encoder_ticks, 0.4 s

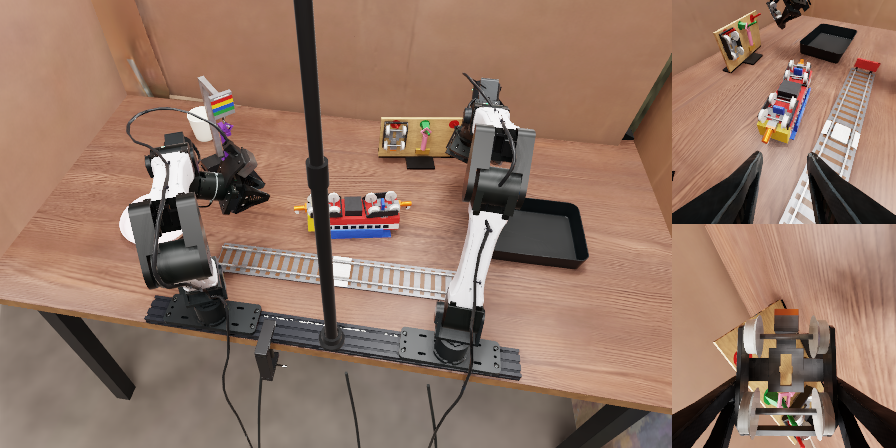R joints -2 111 86 -28 -7 108, 519 -254 147, 64 9 -77, -75 32 -58, 64. L joints 24 59 41 -60 62 77, 217 184 194, 46 -76 -45, -86 -51 -1, 32. Camera -472 -96 919, 65 11 -75, 17 -99 0
2026,3306,3032,1724,1973,3272,64,2319,2723,2517,1369,2754,2923,32

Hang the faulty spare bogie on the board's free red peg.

2013,3371,3121,1706,1982,3339,23,2319,2723,2517,1369,2754,2923,32
